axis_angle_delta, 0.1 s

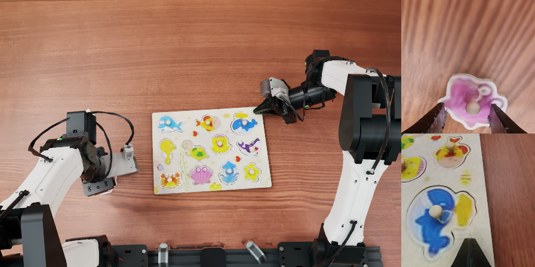R 373 -133 21, -6 83 -55, 100 2 -8, 0. L 197 266 24, 1 0 -100, -95 -30 -1, 36. Camera 12 19 880, 33 0 -94, -2 -100 -1

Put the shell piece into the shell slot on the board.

right position: -1.3 -0.8 -2.4; rotation: -0.87 0.47 0.16 6.3
left position: -0.4 -0.2 -0.5; rotation: 0.02 1.00 0.00 1.5; gripper: 3.6
